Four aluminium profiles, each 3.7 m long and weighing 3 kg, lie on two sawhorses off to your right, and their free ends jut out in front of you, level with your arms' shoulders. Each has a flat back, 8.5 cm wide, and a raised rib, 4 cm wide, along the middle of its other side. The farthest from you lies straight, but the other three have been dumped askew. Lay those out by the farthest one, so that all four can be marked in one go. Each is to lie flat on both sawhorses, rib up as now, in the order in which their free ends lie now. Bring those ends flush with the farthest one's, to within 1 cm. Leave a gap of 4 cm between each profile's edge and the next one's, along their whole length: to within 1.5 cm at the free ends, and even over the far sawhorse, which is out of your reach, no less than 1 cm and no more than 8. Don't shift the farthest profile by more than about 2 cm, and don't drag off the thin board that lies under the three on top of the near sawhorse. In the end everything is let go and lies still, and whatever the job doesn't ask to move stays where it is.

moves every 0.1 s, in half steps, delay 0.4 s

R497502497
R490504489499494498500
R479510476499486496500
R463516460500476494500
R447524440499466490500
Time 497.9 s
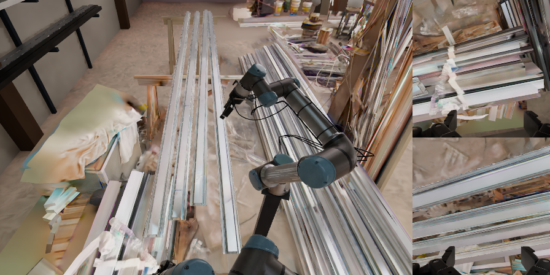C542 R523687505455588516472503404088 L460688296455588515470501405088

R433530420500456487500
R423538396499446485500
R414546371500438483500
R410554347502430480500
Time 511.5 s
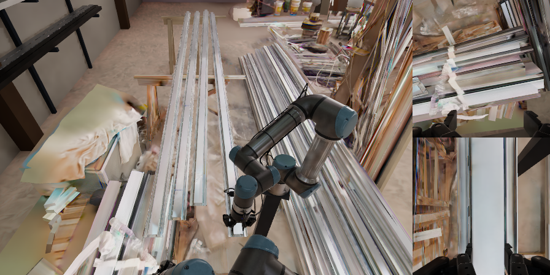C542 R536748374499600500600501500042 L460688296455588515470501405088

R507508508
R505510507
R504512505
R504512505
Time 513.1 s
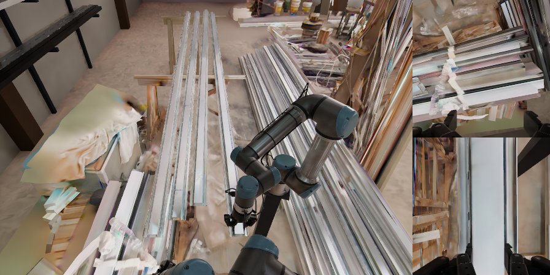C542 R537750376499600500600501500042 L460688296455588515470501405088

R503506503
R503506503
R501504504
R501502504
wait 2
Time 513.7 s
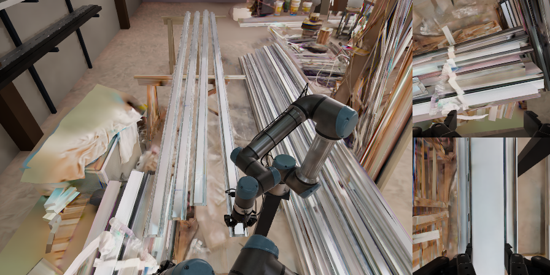C542 R537751376499600500600501500042 L460688296455588515470501405088

R501498502502498499514
R501498502500498500511
R501496502500498500511
R500494500500498500511
R500480500500500500511
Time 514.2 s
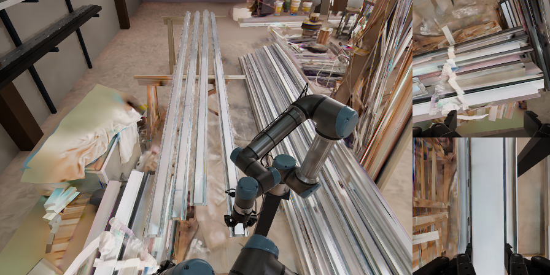C542 R538751376500600500600500500042 L460688296455588515470501405088

R500466500
R500444500500500500513
R500426500500500500513
R500438500500500500513
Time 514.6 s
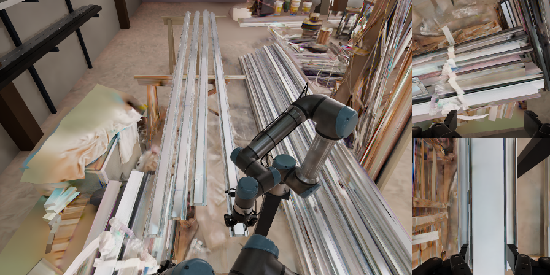C542 R538751376500600500600500500054 L460688296455588515470501405088

R500454500500500500513
R500472500500500500505
R500484500
R500492500
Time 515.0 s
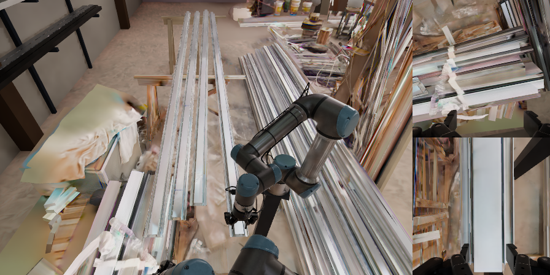C542 R538746376500600501600500500057 L460688296455588515470501405088

R500496500
hold
hold
hold
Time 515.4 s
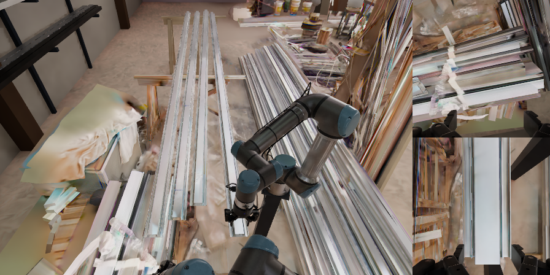C542 R537741376500600501600500500066 L460688296455588515470501405088

R479502512
R420500543
R345500595500502500500
R277500655
R307502638
R291502678500504500500
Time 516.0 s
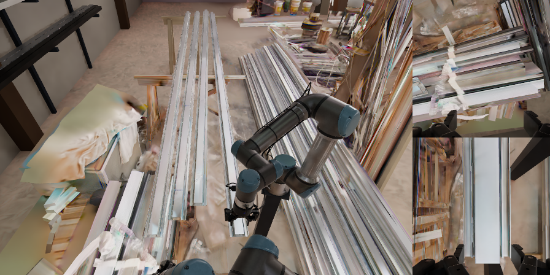C542 R537741377500600501600500500066 L460688296455588515470501405088

R351502638
R352504657
R379504638
R412504605
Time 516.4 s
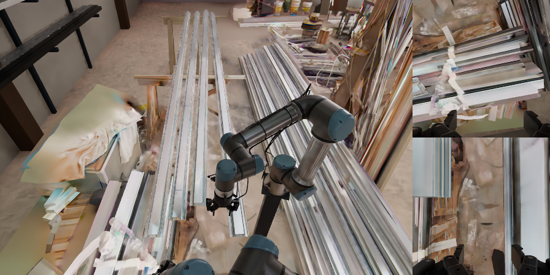C542 R516740390500600501600500499066 L460688296455588515470501405088

R444504571
R469502539
R483502519
R493502509
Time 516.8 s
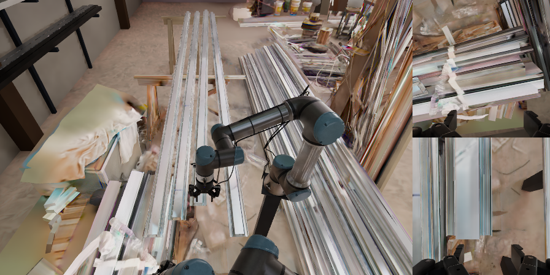C542 R498741408500600501600500498066 L460688296455588515470501405088

R495502504
hold
hold
hold
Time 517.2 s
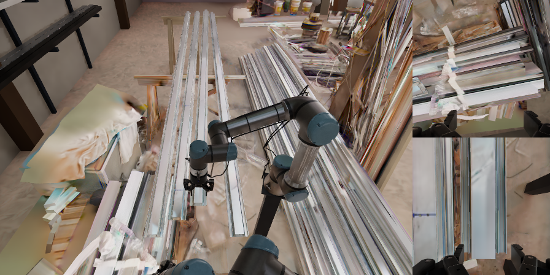C542 R493741414500600501600500498066 L460688296455588515470501405088

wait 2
R502512499
R500524500
R500536500
R501544502
R501542502
R501542502
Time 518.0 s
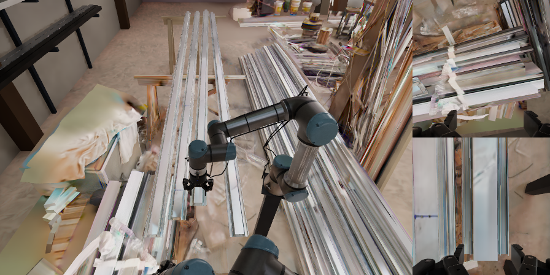C542 R492741415499600501600501498066 L460688296455588515470501405088

R501540502
R501538502
R501534502
R501532502
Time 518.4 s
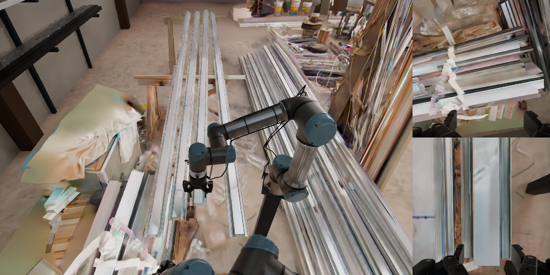C542 R492745415499600501600501498066 L460688296455588515470501405088

R501530502
R501528502
R501524502
R501518502
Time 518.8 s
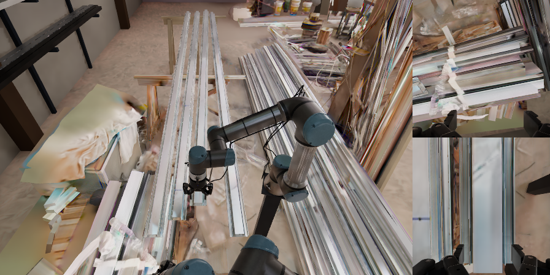C542 R492750415499600501600501498066 L460688296455588515470501405088

R501512502499500498460
R501508502499500498460
R501506502499500498460
R503504501
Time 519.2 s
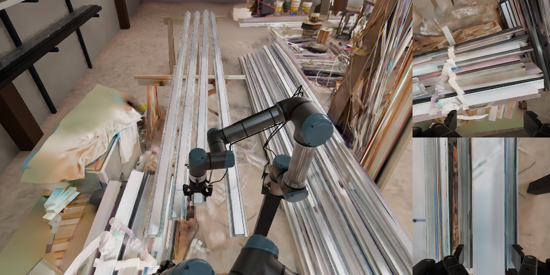C542 R491753415499600501600501498066 L460688296455588515470501405088

R503502501500500500460
R503504501500500500460
R503502501500500500460
R503502501500500500460
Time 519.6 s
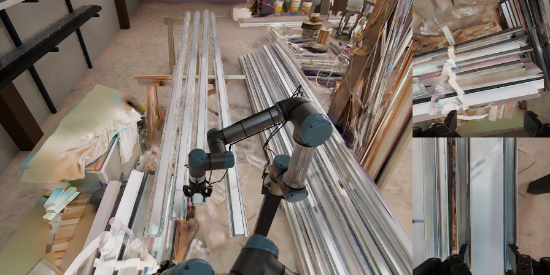C542 R491754415500600500600500498049 L460688296455588515470501405088

hold
hold
hold
hold
